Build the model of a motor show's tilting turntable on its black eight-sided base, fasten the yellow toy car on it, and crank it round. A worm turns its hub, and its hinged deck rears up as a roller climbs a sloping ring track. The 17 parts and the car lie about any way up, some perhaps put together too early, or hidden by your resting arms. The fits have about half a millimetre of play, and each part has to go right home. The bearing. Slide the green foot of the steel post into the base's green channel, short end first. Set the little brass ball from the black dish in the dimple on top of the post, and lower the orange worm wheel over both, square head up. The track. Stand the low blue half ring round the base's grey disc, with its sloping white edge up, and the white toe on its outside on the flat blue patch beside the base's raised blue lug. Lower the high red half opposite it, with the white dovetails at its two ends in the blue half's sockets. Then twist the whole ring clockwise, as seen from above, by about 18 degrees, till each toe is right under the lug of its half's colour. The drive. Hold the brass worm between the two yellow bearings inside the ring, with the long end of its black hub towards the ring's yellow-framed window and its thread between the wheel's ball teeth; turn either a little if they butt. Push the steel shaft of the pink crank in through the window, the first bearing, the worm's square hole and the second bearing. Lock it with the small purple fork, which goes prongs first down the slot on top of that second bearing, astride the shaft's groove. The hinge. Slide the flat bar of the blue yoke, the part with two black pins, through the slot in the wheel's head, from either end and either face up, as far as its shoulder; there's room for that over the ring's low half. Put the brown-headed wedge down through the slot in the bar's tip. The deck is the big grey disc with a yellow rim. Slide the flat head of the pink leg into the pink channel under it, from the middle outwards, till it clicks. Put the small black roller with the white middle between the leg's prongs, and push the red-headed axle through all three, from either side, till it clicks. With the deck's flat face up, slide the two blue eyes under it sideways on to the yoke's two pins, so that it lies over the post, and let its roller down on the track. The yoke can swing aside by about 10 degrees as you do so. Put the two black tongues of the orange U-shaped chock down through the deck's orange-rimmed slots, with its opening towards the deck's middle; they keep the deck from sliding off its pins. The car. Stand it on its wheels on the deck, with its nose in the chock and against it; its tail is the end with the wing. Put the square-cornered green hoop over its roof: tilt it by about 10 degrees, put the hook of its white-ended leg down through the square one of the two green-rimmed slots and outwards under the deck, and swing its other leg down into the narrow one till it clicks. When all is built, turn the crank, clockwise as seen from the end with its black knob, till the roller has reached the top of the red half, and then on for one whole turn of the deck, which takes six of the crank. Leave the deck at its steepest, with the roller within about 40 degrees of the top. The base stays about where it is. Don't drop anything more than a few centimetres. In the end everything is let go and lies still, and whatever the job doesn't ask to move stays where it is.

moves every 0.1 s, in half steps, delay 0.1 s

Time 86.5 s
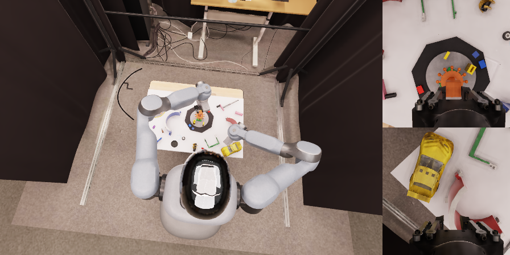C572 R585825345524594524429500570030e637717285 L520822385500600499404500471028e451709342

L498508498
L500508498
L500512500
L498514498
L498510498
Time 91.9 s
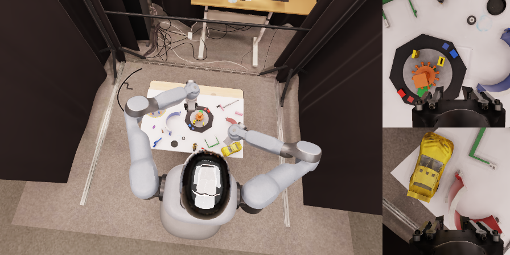C572 R585825345524594524429500570030e637717285 L503820386500600500400500499036e435708339

L446504501500522502494e463498488
L454506497498522498500
L446506497498532498500
L442504503500520502500
L450502501500522500500
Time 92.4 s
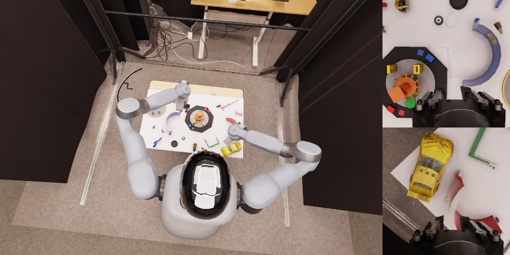C572 R585825345524594524429500570030e637717285 L488821387500600500403500523030e427705337

L446502499498532498500e535370518
L438496508500524504500e533398512
L440498509502524504500
L440508501500530502500
L446508499500522502500e512464499
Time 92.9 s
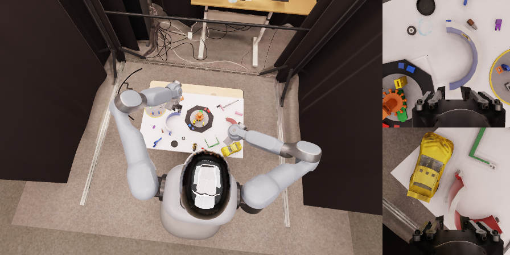C572 R585825345524594524429500570030e637717285 L476822387501600499411501545030e429688338

L454512505500520502500
L458518502500524500500
L454522501498520500500
L464518498498512500500e520486505
L480520501500508500500e537484510
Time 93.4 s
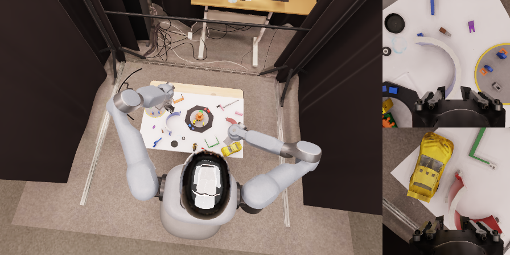C572 R585825345524594524429500570030e637717285 L464826387501600499421501561030e429684337

L486518505502508502500
L488518503
L492518498500504500500e533498508
L494516498e541494510
L492510502
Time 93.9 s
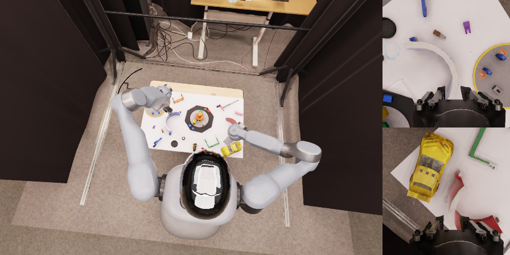C572 R585825345524594524429500570030e637717285 L461831387501600499424502565030e435683339

L494508506500502502500
L496512502
L496514498500504500500e528502506
L496510498e530496506
hold
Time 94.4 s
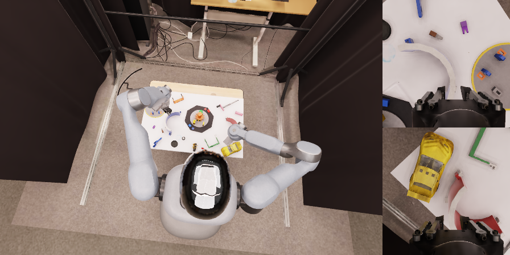C572 R585825345524594524429500570031e637717285 L460833388501600499425501567030e439683340

L502498504
L504500502
L504500502
hold
hold
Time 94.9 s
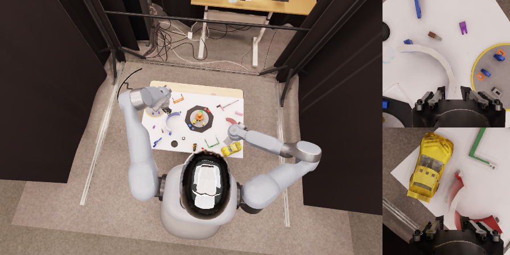C572 R585825345524594524429500570031e637717285 L460833388500600499426501567030e441683341

L502518502
L502532502
L502536498
L502528498
L502522502
L502520498
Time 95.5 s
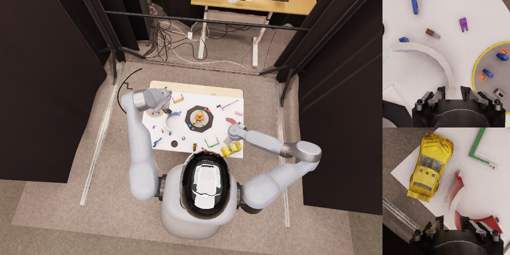C572 R585825345524594524429500570031e637717285 L460839388500600499426501567030e443688341

L502518498
L504516498e514512503
L504510498e514508503
L500510498
L498512498
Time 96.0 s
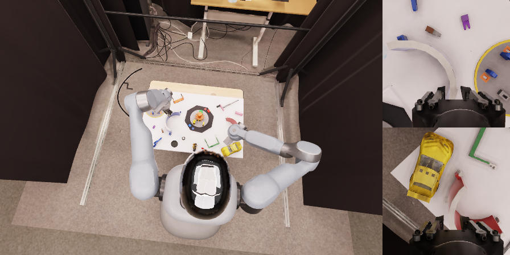C572 R585825345524594524429500570031e637717285 L460842388501600500426501567030e445690342

L498516496
L500510496
L500506496
L500502498498500500470
L500502498498500500470
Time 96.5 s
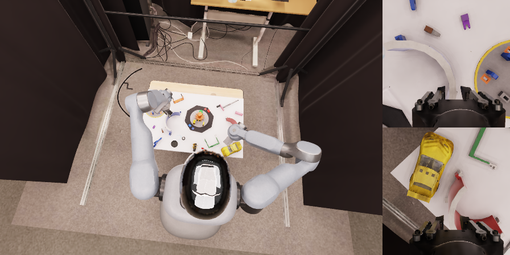C572 R585825345524594524429500570031e637717285 L460844388501600499426501567025e445692342

L500502498500500502479
L498502496500500502488
L500502496500500500488
L500502496500500500488
L500504496
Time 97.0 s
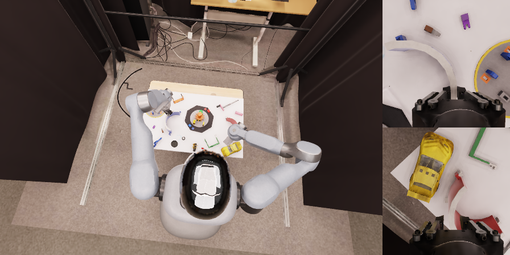C572 R585825345524594524429500570031e637717285 L460844389500600499426500567012e445691342

L500504496
L500502496
L498502496
L498502496
L500502496
L500502496
L500504496
L500502496
L500502496
L500476498
L500450500500498500490
L514430499502482500490
L528426492502468500490
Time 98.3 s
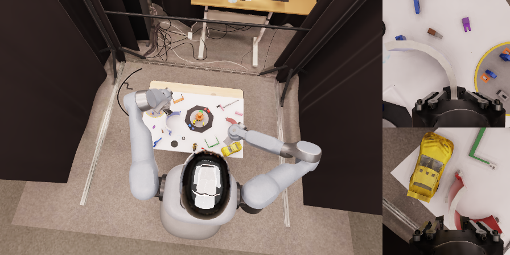C572 R585825345524594524429500570031e637717285 L460838388500600500424500564012e444687342

L543432479500464498490
L541434480500464500490
L539442480500464500490
L539450482500464498490
L539466482500464498490
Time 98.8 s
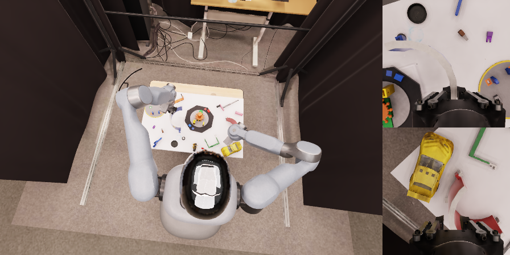C572 R585825345524594524429500570031e637717285 L469823384500600500406500535012e442674339

L539476484500464500490
L541486482500464500490
L541492484500464500490
L539496484500464500490e490510501
L539498486502464500490e482516501
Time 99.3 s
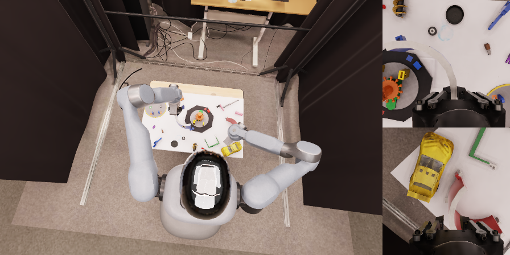C572 R585825345524594524429500570031e637717285 L478819379500600500400500501012e445670338

L541500480500462498490
L539502478498464500490
L539500482500464500490
L541500482500464500490e488520503
L539500480500464500490e482526503
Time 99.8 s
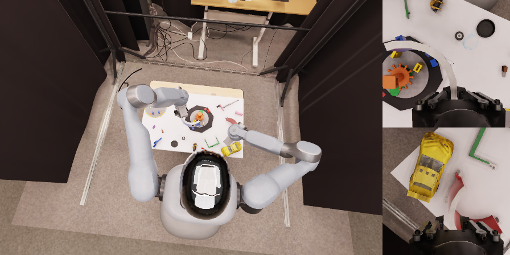C572 R585825345524594524429500570031e637717285 L487818375499600500406499467012e444672339

L543502477500462498490
L541500480500462498490
L539500480500464498490
L541502480500464498490
L541504480500464500490e492534506
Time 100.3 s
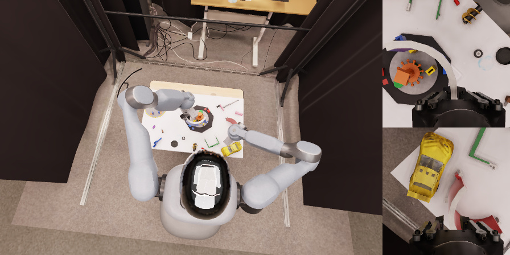C572 R585825345524594524429500570031e637717285 L496819370500600501423500436012e443678340

L543512479500464500490e494544506
L543520477498462498490
L539530482500462498490
L541536486502464498490
L537538484500466500490
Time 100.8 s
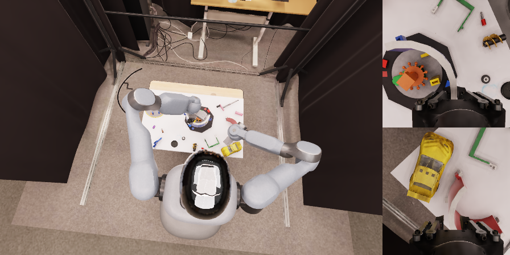C572 R585825345524594524429500570031e637717285 L506823364500600500449500414012e443687341

L533536486500472500490
L530528492502478498490
L520526501500484498490
L514522505500490500490e530502504
L509518512502494500490e534492504
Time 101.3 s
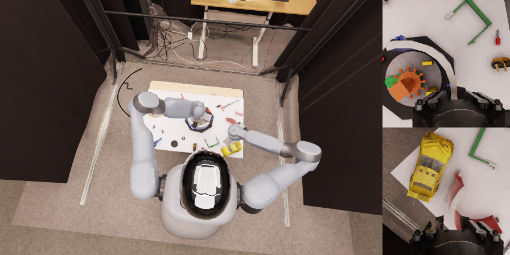C572 R585825345524594524429500570031e637717285 L512832361500600500468499405012e446697342

L507510514502498500490
L503508514502496500490
L507510510
L508512504500496500490e522496503
L508510506e526492502
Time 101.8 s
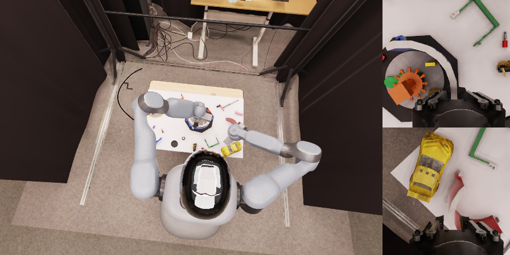C572 R585825345524594524429500570031e637717285 L514835362500600500472500404012e451697343

L503506512
L501502512
L502500508
L504500504
L502500504
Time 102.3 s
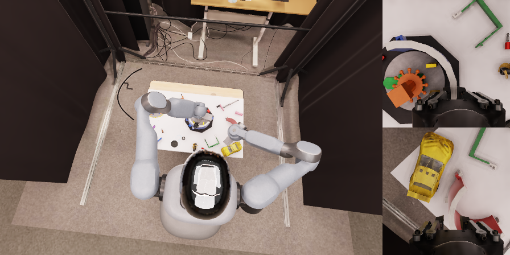C572 R585825345524594524429500570031e637717285 L514836363500600500473500404012e454697343

L502498504
L502498504
hold
hold
L502500504
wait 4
L500504502500498500490
L500508504
L500512504
L500512504500500498490
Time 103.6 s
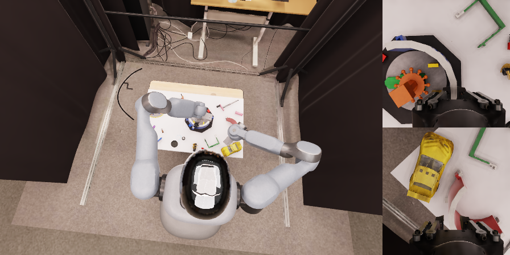C572 R585825345524594524429500570031e637717285 L514837364500600500473500404012e454697343

L498508502e512494501
L498508502e514492501
L498508508
L501508510502498500490
L498510504
